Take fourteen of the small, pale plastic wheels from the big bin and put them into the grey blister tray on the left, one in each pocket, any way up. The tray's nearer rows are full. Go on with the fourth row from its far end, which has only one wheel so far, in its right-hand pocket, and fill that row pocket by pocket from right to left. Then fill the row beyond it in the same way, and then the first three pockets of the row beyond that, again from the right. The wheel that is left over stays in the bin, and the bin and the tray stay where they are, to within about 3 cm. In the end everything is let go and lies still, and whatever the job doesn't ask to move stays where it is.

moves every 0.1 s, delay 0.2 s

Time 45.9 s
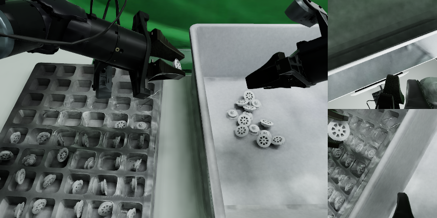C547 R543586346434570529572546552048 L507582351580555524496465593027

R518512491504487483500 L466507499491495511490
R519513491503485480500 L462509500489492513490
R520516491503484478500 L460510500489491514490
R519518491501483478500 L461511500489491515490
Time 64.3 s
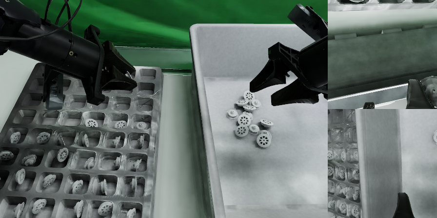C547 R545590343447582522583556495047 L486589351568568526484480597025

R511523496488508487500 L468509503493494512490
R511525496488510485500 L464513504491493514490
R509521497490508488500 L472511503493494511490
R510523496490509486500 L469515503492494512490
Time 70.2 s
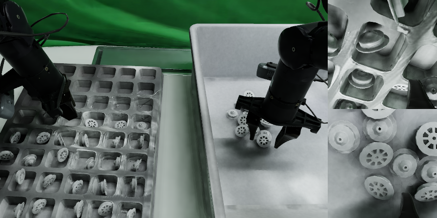C547 R553618339499600500592500461041 L454615353526596506465503594025

R501507501 L501506501
R502505501 L501504500
R502504500 L501503500
R502503500 L501502500
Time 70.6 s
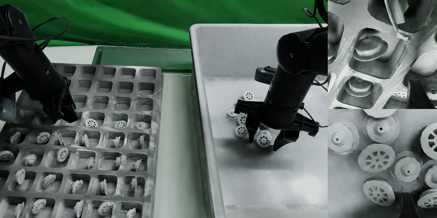C547 R553621339499600500593501462041 L453617353525597506466503594025

R502504500 L501502501
R502503500 L502502501
R502503500 L502502501
R502503500 L502502501
R502503500 L502502501
R502503500 L502502501
R501503501 L502502500
R501502501
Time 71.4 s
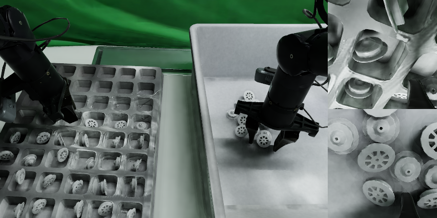C547 R553621339499600500593501463041 L453617353525597507466502594025

hold
hold
hold
R502501500500500500466 L500500500500500500514
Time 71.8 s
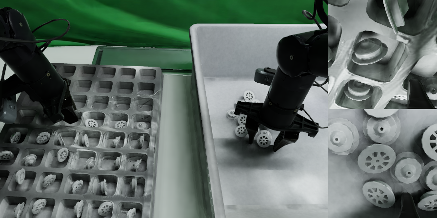C547 R553621339499600501593501463041 L453618353525596507466502594025

R502501500499500500466 L500500500500500500511
R502501500500500500481 L500500500500500500507
R502501500500500500481
R502501500499501500481
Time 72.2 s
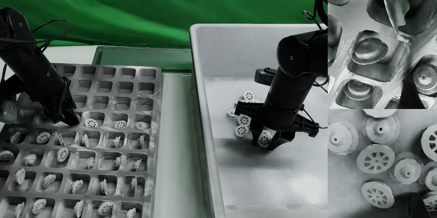C547 R553621339499600501593501464026 L454618353526596507466502594035

hold
hold
R501491500502500502490 L502490500502500499519
R500481501504499504490 L504479500505501498519
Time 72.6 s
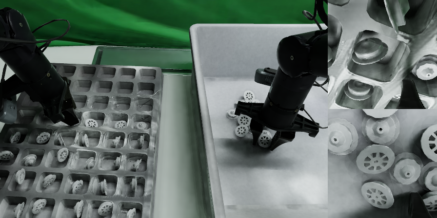C547 R553621339499600501593501464026 L454618353526596507466502594035

R496470502506496510490 L514465500510505495510
R492461503508494516490 L523453500514508491500
R487459504509492520490 L532453499515512489500
R486462505509491521490 L539458498514514488500
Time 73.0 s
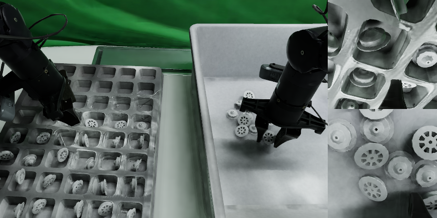C547 R554617339495600503594506466026 L455613353529595511468499595053

R484465505510490521490 L543464497513515488500
R483466506511489521490 L544467497513515488500
R482467507512489520490 L544470496513515488500
R481468507513489519490 L544471496513515488500
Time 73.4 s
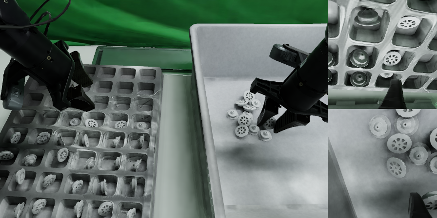C547 R551607341473596510593529477026 L467601352544588519481489598053

R486475505510493514490 L531479497509510491500
R486476505511493513490 L531480497509510491500
R485474506512492514490 L535479497511511490500
R487477506511494511490 L529481497509509492500
